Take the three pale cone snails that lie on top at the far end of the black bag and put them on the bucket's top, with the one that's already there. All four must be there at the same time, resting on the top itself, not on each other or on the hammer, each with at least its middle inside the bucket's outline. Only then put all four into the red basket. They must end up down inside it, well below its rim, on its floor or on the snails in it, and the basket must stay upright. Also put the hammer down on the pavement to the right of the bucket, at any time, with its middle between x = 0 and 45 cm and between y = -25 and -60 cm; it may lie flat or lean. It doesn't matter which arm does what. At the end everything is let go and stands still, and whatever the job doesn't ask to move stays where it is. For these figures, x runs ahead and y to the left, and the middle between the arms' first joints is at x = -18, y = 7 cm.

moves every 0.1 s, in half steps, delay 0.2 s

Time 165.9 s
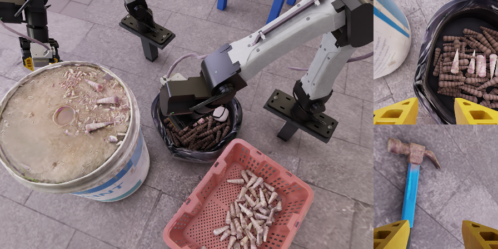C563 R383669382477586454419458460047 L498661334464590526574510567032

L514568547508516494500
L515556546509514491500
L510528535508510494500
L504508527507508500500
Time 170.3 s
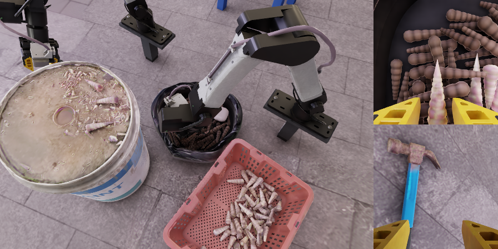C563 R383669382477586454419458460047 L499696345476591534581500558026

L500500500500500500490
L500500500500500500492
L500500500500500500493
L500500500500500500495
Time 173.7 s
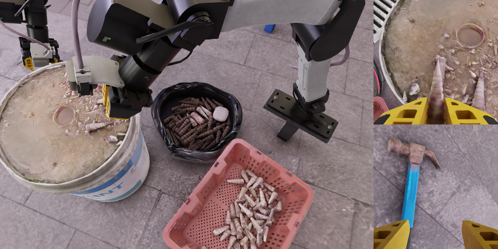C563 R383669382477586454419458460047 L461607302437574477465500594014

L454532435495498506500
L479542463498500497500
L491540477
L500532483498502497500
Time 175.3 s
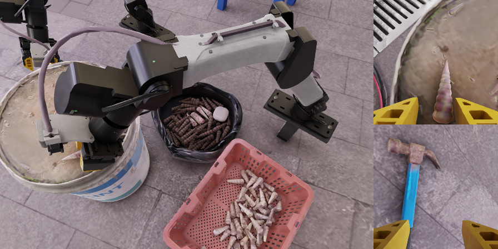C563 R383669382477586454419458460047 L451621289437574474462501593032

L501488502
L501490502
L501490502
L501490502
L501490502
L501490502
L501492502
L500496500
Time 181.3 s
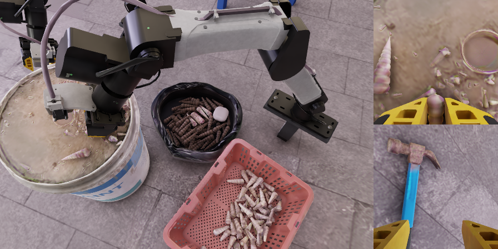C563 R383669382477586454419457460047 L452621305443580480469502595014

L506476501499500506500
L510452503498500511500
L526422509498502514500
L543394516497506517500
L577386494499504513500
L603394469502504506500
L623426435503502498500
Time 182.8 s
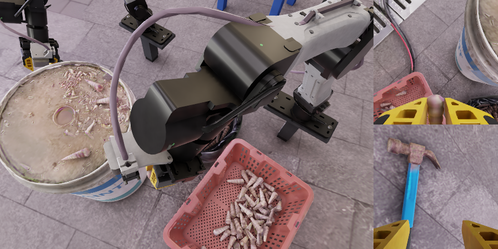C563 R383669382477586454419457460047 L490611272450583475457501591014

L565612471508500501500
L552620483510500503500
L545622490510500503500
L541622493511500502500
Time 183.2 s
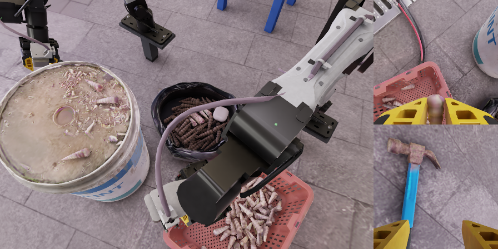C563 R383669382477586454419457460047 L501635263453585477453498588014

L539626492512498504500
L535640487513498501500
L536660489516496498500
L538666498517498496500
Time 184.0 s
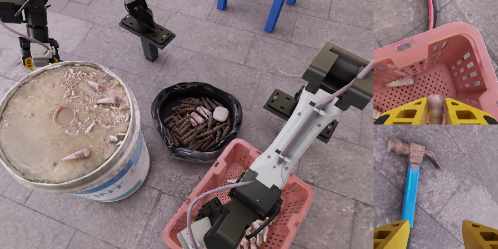C563 R383669382477586454419457460047 L510681259456588482447491584014

L516570516507504500500
L514552512507504500500
L513542515507504500500
L511526512506502501500
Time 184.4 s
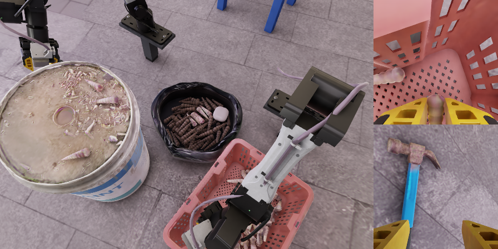C563 R383669382477586454419457460047 L513698261459590487447488584014

L507512507
L506504505502502503515
L506502505502502503515
L506504505502502503509
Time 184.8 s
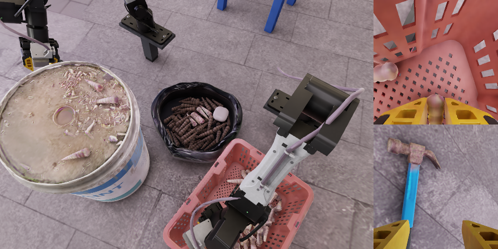C563 R383669382477586454419457460047 L513701262460591488447488584019

L506504505
L505502504
L504500502
hold
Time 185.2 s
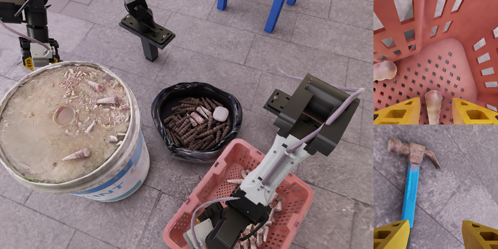C563 R383669382477586454419457460047 L514702262459591489447487584028

hold
hold
hold
L500474497
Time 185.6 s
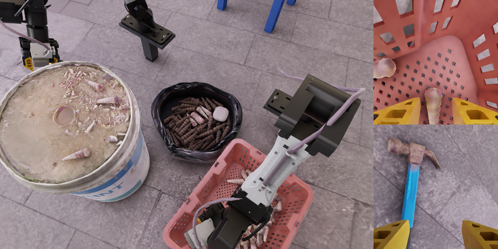C563 R383669382477586454419457460047 L514702262458590489448486584028

L500450497498502501500
L500406497496504501500
L494362492491506504500
L483324483485508506500
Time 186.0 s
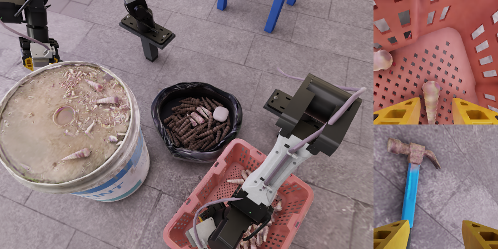C563 R383669382477586454419457460047 L516700265462592493448484584028

L477308477481508508500
L464302477479508508500
L457300484477510509500
L451304490476510507500
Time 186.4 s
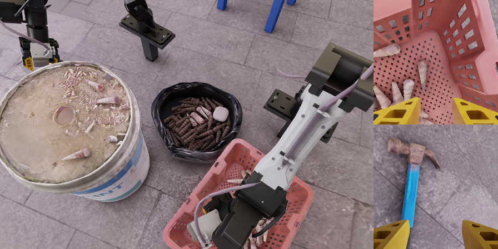C563 R383669382477586454419457460047 L517675266462592494450485585028

L448306500476512505500
L442306502475510506500
L437304501471508508500
L407306507466508517500
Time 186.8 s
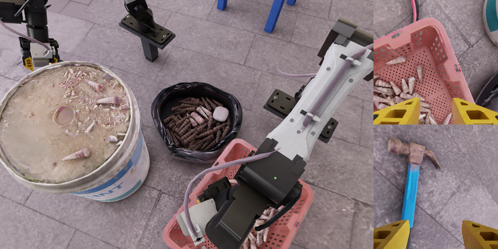C563 R383669382477586454419457460047 L511649267462592493455488589028

L381312516463508524500
L367350541470506526500
L367394558480504527500
L370442573490502520505
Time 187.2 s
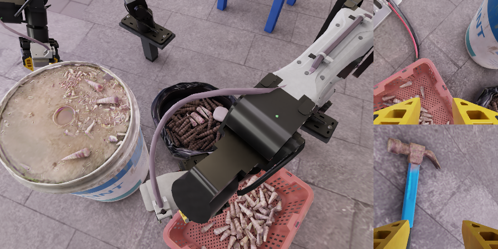C563 R383669382477586454419457460047 L493618270449583480464501593028

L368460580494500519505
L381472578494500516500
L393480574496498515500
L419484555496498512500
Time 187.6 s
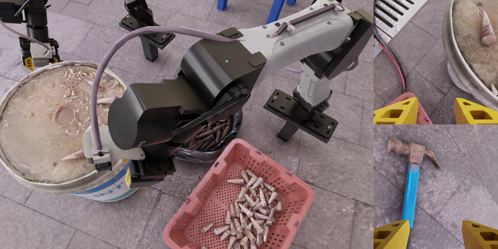C563 R383669382477586454419457460047 L473612282440577481471501596032

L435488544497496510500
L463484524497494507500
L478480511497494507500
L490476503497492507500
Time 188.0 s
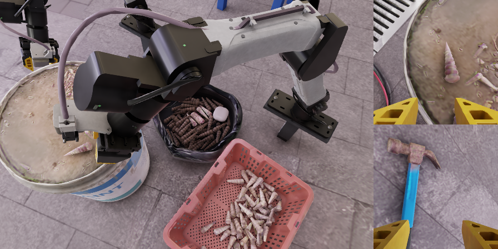C563 R383669382477586454419457460047 L459614292436575483475500597032

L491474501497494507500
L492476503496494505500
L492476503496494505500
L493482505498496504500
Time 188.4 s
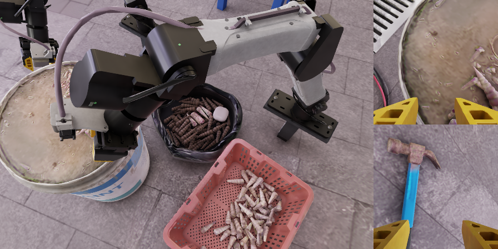C563 R383669382477586454419457460047 L459613292435574482474500596032

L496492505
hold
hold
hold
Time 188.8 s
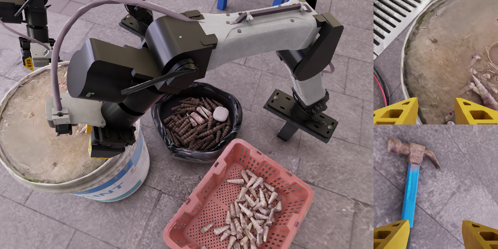C563 R383669382477586454419457460047 L458611292434573480472501596032

L513508518500478490500
L524514534500456483500
L507502561501452487500
L483482573500454500500
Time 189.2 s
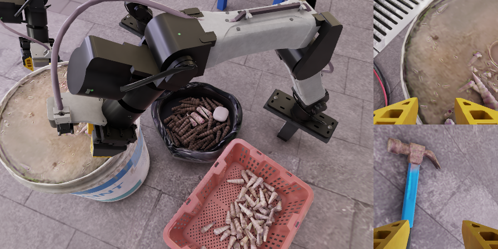C563 R383669382477586454419457460047 L460613296441577476465502594032

L466486556500462510500
L462504539501470512500
L479532508501478504500
L489546491500484500500
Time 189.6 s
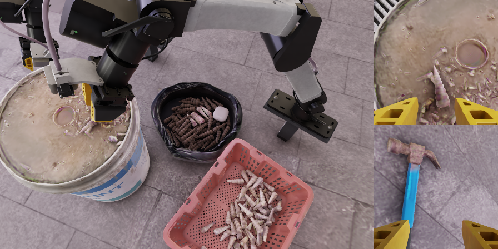C563 R383669382477586454419457460047 L455610310443576467451501587032

L503554483501490494500
L510552486500494490500
L511538487501496492500
L511528487500496493500
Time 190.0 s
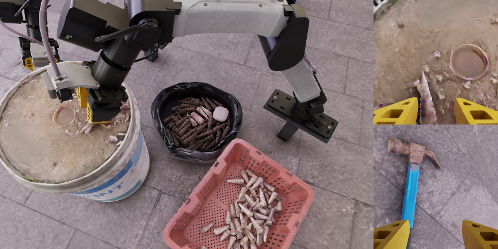C563 R383669382477586454419457460047 L452616310444575465447500585032

L511524487501498494500
L511522487
L512518489
L511512492
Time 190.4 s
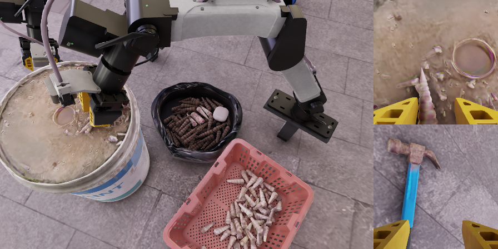C563 R383669382477586454419457460047 L452619310446576465446501584032

L510508493
L510506493
L510504493
L510500493
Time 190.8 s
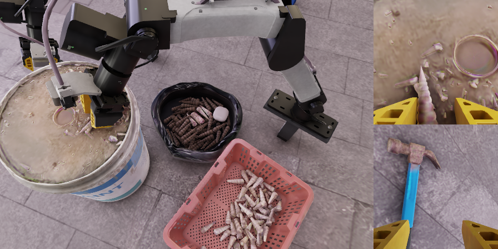C563 R383669382477586454419457460047 L452621310447577465446501584032

L510500493
L508500494
L507500495
L507500495
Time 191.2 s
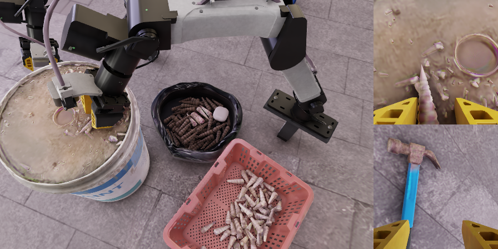C563 R383669382477586454419457460047 L452621310446577465446501584032

L507500495
L505500497
hold
hold
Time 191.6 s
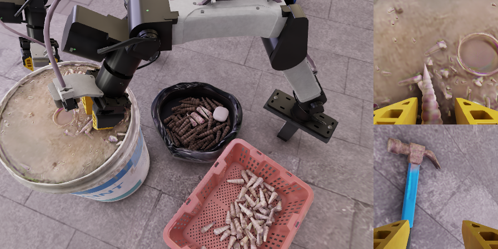C563 R383669382477586454419457460047 L453621309447577465446501584032

L500500500497500500495
L500500500497500500495
L500500500497500500490
L499500498497500500490
L499500498499500498490
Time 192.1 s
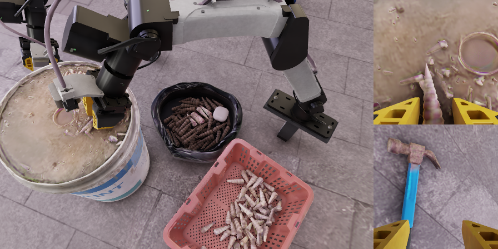C563 R383669382477586454419457460047 L453621309447577465446501584024

L498500501499500498490
L496500501498500501492
L496500501498500501493
L496500501500500500495
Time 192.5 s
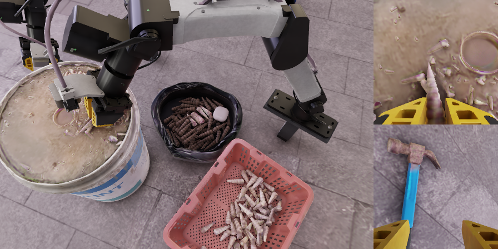C563 R383669382477586454419457460047 L453621309448577465446501584015

L495500503501500502495
L495500503501502502505
L495500503
L495500503
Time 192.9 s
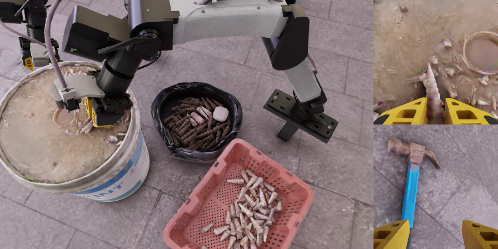C563 R383669382477586454419457460047 L454621308448577464445503584015

L495500503
L495500503
L495500503
L495500503
L495500503
L495500503
L495500503
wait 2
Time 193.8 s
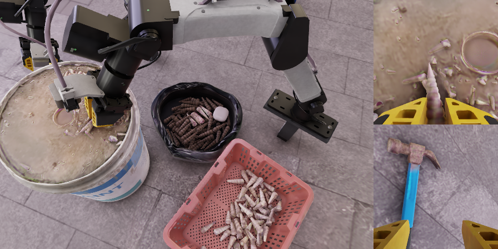C563 R383669382477586454419457460047 L453621309448577464446502584015

hold
hold
hold
L504476499499498506500
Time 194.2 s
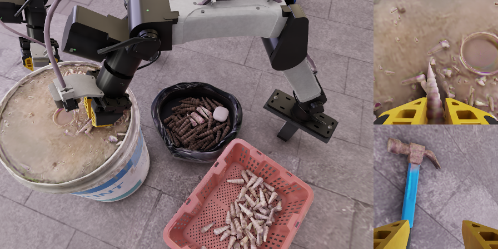C563 R383669382477586454419457460047 L453621309447577464446502584015

L510454500498500511500
L525424507499502516500
L544398513500504517500
L582392498503506510500
L614406480504506502500
L641442453507506490500
